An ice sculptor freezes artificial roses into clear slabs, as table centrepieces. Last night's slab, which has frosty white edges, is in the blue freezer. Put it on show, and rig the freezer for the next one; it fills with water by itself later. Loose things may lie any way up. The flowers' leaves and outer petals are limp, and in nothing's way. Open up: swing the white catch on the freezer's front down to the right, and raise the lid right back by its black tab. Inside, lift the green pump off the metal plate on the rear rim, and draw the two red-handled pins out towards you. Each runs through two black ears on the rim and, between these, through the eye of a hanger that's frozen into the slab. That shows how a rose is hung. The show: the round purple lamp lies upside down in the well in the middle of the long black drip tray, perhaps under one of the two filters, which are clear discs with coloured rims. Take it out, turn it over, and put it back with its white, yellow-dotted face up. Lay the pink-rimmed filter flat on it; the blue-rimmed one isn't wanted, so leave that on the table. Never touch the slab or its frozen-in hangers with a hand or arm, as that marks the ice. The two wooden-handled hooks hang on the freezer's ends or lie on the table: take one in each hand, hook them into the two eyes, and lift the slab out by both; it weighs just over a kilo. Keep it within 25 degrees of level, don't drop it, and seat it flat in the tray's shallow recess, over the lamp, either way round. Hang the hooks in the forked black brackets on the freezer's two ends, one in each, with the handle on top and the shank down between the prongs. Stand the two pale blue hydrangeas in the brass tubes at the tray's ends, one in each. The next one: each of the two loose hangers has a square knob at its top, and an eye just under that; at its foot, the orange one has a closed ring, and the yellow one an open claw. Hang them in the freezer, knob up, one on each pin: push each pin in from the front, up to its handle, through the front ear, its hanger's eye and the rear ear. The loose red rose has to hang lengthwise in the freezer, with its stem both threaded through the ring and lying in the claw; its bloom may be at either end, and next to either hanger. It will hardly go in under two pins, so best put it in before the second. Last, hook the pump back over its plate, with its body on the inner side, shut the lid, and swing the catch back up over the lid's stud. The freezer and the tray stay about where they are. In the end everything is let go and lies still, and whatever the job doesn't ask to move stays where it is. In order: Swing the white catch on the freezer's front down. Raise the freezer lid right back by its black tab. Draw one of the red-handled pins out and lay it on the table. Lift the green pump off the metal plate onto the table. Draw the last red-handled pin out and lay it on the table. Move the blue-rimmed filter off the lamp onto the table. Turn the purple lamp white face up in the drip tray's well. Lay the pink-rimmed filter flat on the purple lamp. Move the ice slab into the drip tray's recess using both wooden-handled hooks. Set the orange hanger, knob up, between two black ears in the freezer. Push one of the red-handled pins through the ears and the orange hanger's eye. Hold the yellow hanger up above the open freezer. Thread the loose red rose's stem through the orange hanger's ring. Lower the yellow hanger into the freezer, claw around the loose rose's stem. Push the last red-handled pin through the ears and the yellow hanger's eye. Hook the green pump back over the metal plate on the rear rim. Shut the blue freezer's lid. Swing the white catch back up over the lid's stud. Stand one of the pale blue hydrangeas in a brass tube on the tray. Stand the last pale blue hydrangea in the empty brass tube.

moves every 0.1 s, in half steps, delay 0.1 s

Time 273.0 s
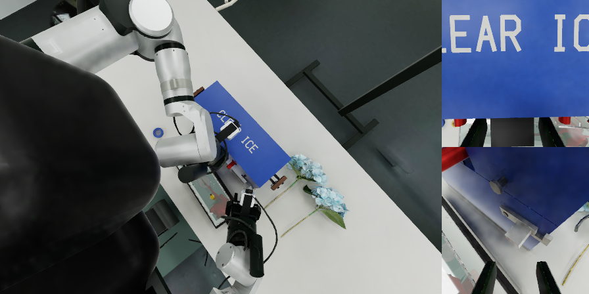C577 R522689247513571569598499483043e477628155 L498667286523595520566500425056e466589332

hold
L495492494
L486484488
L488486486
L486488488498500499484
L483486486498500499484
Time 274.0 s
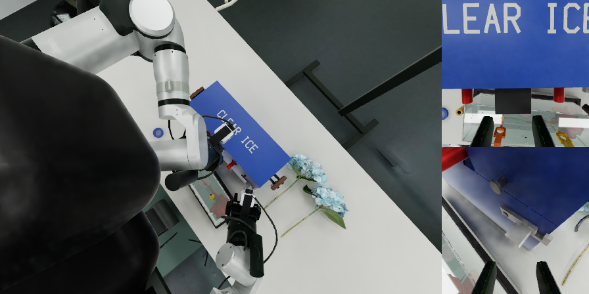C577 R522689247513571569598499483043e477628155 L492662282523595521566500425041e467587331

L495494494e505484496
Le503486500
hold
hold
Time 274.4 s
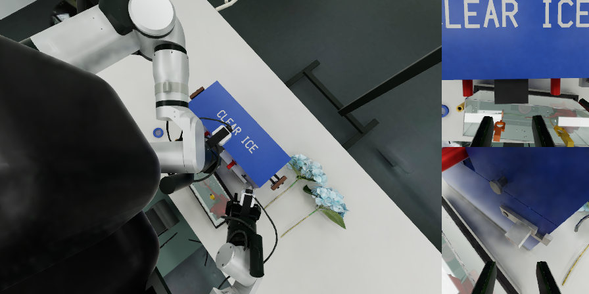C577 R522689247513571569598499483043e476628155 L492661281524595520566500425041e468585330

hold
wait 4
R500500503507508505460
R502500504513516506460
R500504503516524512470
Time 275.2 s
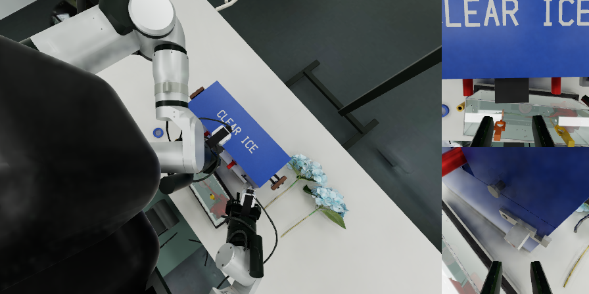C577 R523689248514569571598501479019e475628156 L492661281524595520566500425041e468585330

R498506503520528514490
R498506503518526513500
R499506502515520510500
R500508507510512507500
